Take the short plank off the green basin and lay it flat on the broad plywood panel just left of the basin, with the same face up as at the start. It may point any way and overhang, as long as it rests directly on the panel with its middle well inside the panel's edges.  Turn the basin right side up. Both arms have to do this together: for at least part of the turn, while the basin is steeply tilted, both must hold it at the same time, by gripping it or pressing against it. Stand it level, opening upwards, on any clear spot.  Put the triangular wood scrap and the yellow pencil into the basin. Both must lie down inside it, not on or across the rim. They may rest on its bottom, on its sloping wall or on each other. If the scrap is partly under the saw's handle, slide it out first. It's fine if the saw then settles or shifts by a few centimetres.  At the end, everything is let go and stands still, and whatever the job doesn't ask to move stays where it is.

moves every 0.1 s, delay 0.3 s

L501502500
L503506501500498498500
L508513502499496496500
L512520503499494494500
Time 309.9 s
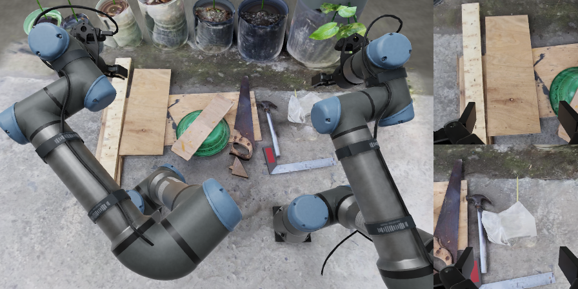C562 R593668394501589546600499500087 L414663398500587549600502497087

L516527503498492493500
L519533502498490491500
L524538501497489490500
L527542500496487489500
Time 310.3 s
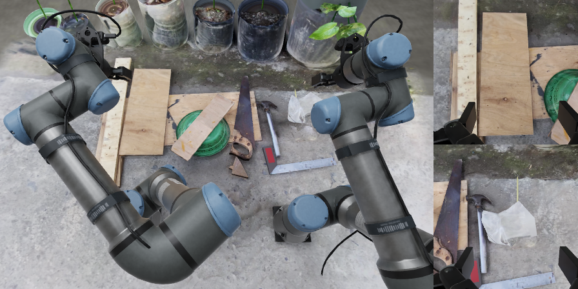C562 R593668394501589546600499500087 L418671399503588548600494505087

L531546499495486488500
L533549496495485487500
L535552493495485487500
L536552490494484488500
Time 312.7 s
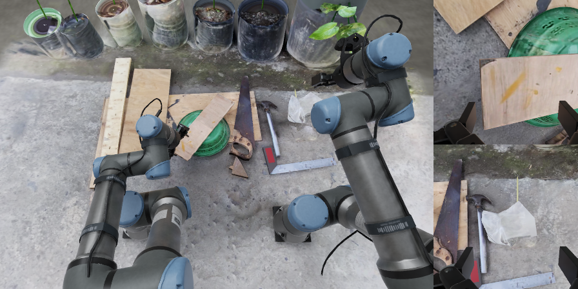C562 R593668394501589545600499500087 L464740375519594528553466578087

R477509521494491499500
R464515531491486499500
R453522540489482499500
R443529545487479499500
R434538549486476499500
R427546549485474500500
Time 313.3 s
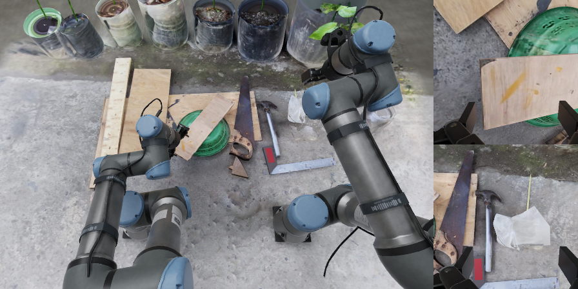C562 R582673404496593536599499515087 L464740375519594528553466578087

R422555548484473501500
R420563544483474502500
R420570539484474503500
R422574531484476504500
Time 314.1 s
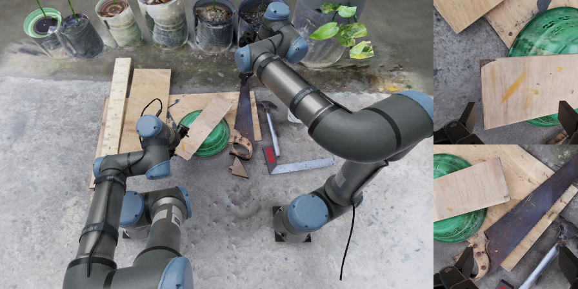C562 R528715436482598490571520568087 L464740375519594528553466578087

R466546502493490503500
R479528501496494502500
R491512501498497501500
R497503501
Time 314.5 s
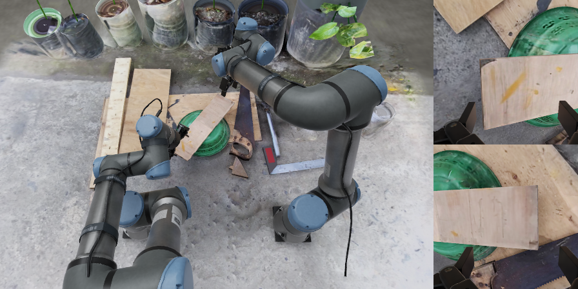C562 R511738439481594473555533577087 L464740375519594528553466578087

hold
hold
hold
hold
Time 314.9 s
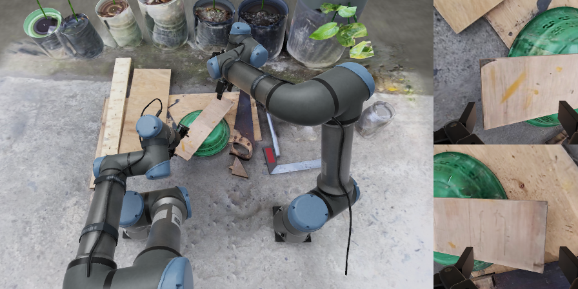C562 R508741439481594471553534578087 L464740375519594528553466578087

R499505499 L500505501
R497510498 L501510502
R497515497 L502515502
R497516497 L502515502
R498515497 L502514501
R498514498 L501513501
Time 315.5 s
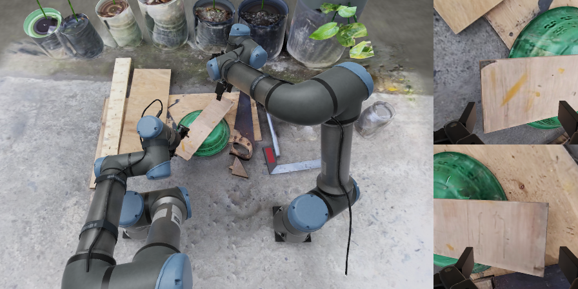C562 R507743439481594472553534578087 L465743375519594528553466578087

R500513499 L501512500
R500513499 L500512500
R500509499 L500508500
R499504497 L501504502
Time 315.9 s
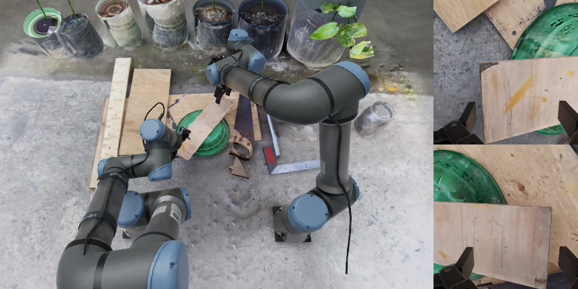C562 R507748438481594471553534578087 L465748375519594528553466578087

R498501496 L502500504
R497500494 L503499506
R496499494 L503499507
R496498494 L504499507
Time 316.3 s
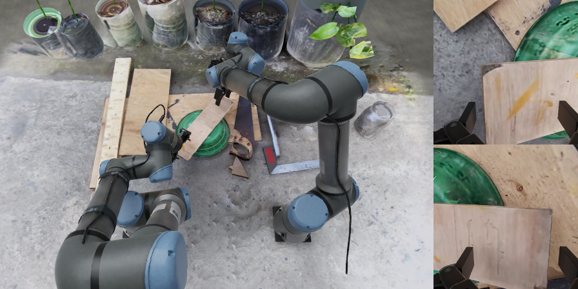C562 R506751437481594471553535578087 L466751376519594528553466578087

R496499494 L504499506
R497498496 L503498505
R497499496 L502497504
R497499496 L501496504
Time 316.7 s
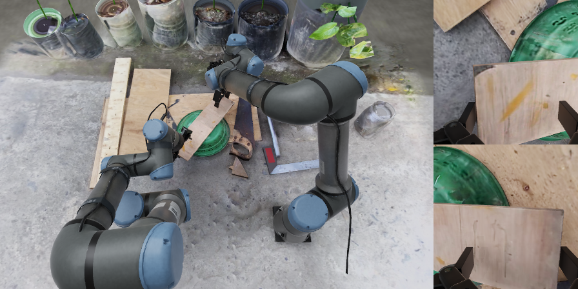C562 R506751436481594472553534578088 L467751377519594527553467578088

R497495496 L501493504
R497491496 L501489504
R497488496 L501486504
R497488496 L501485505
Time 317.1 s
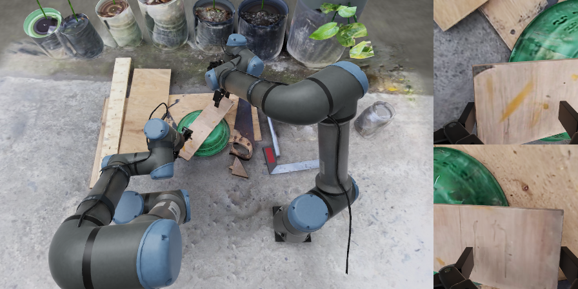C562 R506751436481594472553534578088 L467751377518595527553468578088

R497488496 L501486505
R497488496 L501486505
R497491496 L501489504
R496495496 L501492504
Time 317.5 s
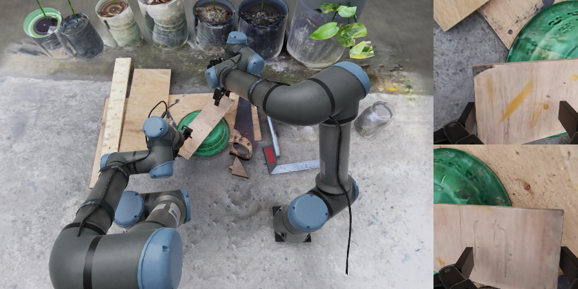C562 R506747436481594472553534578088 L467747377518595526553468578088

R496498496 L502495504
R496498497 L502496504
R497499496 L501496504
R497499496 L501495505
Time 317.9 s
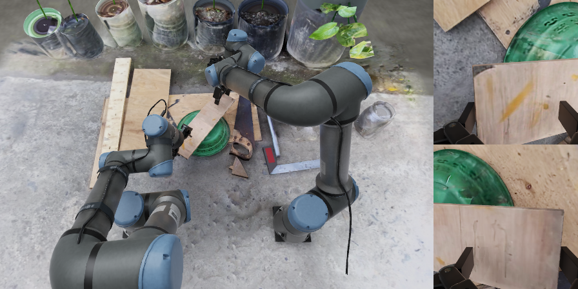C562 R506745436481594472553534578088 L467746377518595527553468578088

R497499496 L501496504
R497499496 L501496504
R497499496 L501496504
R497499496 L501496504
R497499496 L501496504
R497499496 L501496504
R497499496 L501496504
R491499497 L497496504
R485499497499498500500 L492496504502499499500
R480500497 L489497503
R480501497499497500500 L489497502502498499500
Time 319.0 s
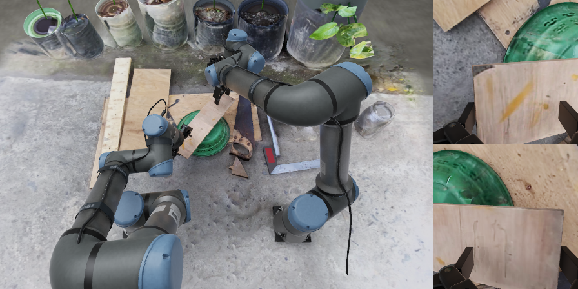C562 R505745436481594472553534578088 L467746378518595527553467578088

R480501497 L489497502
R480501497 L489497502501498499500
R481501497499498500500 L489498502
R481501497 L490498502501498499500
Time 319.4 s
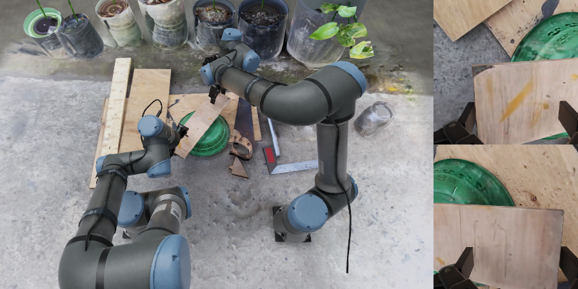C562 R499745437482594472551533579088 L461746378518594528551467579088

R481501497499497501500 L490498502
R481501497 L490497502501498500500
R481501496499498501500 L489497502501498500500
R480501496499498500500 L488498502
